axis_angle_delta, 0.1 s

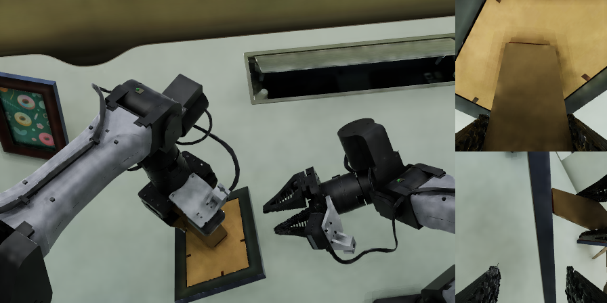R 172 -56 121, -12 92 -38, 54 38 75, 49. L 192 77 136, -32 -24 -92, -65 76 2, 56. Camera -44 51 855, 43 -5 -90, -12 -99 0

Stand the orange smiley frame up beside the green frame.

right position: -1.5 0.9 2.0; rotation: 0.76 -0.24 0.60 6.5; gripper: 5.0
left position: -1.2 0.1 0.8; rotation: -0.35 0.94 0.03 3.1; gripper: 4.5
